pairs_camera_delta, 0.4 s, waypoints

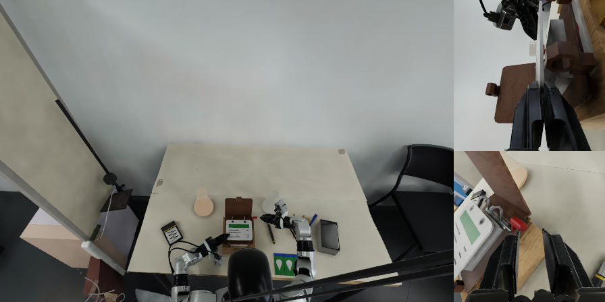R 169 305 1033, -81 -3 58, 59 -7 81, 20. L 2 370 974, 86 -38 35, 0 68 73, 3. Camera 1077, -1 -68 -73

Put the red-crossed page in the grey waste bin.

R: position x=+0 y=+0 z=+0 rotation rx=-0.1 ry=+0.0 rz=+0.0 grip=-1 | L: position x=-1 y=+4 z=+3 rotation rx=-0.1 ry=+0.1 rz=+0.0 grip=-3
